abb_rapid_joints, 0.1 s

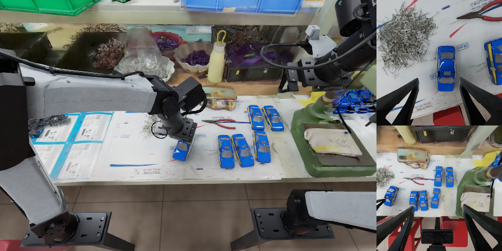R joints -2 71 84 -76 -2 -4, 269 -314 264, 45 2 -89, 5 -100 0, 93. L joints -53 105 76 -45 -11 -33, 260 12 75, 31 -10 -95, -32 -95 -1, 77. Camera -92 -7 552, 63 -3 -77, -2 -100 2
T_ROB_R: MoveAbsJ [-2.1,71.0,84.1,-76.1,-2.2,-4.4], vmax, fine, tool0;
T_ROB_R: g_MoveTo 93.0;
T_ROB_L: MoveAbsJ [-53.4,104.8,75.7,-45.5,-11.0,-33.4], vmax, fine, tool0;
T_ROB_L: g_MoveTo 76.6;

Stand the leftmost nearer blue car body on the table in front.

T_ROB_R: g_MoveTo 92.0;
T_ROB_L: MoveAbsJ [-54.7,108.0,78.4,-44.5,-11.6,-34.4], vmax, fine, tool0;
T_ROB_L: g_MoveTo 77.3;
